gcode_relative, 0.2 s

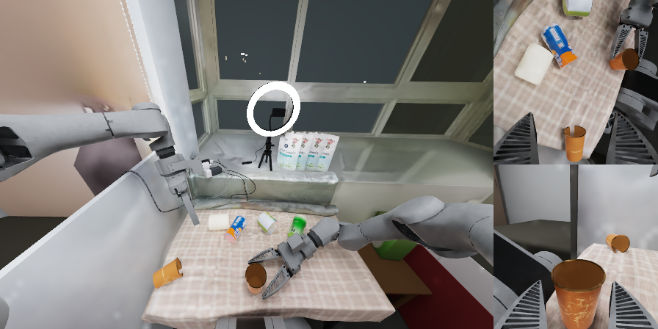R 274 -27 59, -38 88 -30, 92 39 0, 100. L 420 220 222, -21 -26 -94, -83 -46 31, 119. Base. Camera 37 24 668, 86 -2 -50, -1 -100 2

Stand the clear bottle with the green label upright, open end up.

T1 G91 G1 X-1.2 Y1.9 Z1.2 A0.0 B-0.2 C0.1 S104.1
